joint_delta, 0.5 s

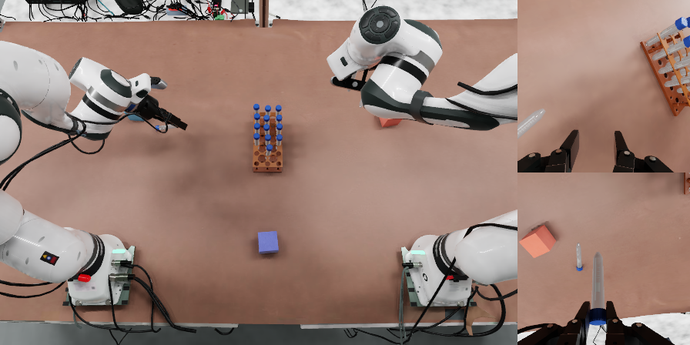R joints 24 -5 11 -129 -34 136 -107, 514 -259 300, 44 -16 -88, 28 96 -4, 20. L joints -24 10 6 -142 -66 141 68, 435 300 98, -2 -58 -81, -48 -71 52, 41. Camera -91 18 1045, 35 1 -94, 0 -100 -1

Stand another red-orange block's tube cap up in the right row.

R518496536460398586547480 L510494512494558533605501
